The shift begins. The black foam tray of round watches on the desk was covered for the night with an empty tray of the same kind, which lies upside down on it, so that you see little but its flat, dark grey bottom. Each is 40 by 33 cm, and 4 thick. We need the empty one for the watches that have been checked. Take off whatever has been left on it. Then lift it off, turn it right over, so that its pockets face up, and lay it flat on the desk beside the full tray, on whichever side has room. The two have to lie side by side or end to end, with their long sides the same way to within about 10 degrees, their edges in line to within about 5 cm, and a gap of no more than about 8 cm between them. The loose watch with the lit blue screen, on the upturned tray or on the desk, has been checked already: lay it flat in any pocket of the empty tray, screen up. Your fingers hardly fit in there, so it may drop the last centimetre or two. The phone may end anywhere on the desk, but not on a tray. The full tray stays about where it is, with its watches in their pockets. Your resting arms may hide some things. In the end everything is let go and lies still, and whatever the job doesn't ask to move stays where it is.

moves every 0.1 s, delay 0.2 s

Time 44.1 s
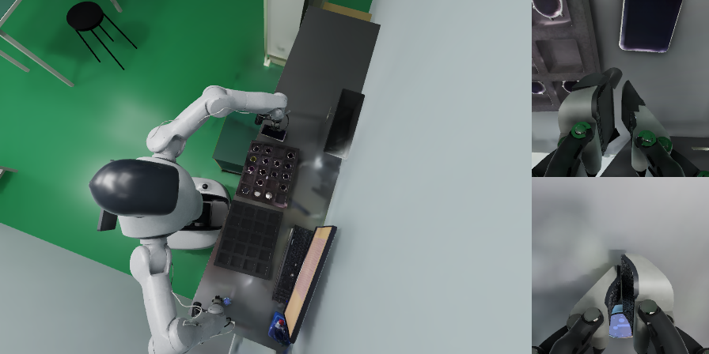C577 R430842148482598502506499600000e422703160 L517803399500600500525500597000e450701380

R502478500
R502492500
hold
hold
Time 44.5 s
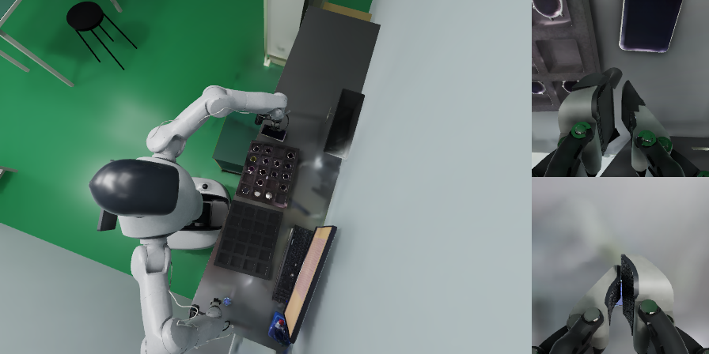C577 R430833148482598502506499600000e421695162 L517803399500600500525500597000e450701380

hold
R510499501500498496526
R520499501500496493526
R516499501500497495520
R515499501500498495532
R516499500500497494528
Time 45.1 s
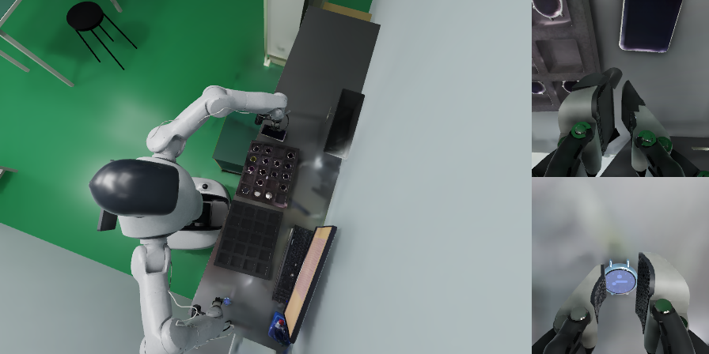C577 R434832148487599501503499600024e421695162 L517803399500600500525500597000e450701380

R516499501500497495517
R512499501500498496500
R511499500500498496514
R509500500500498497514
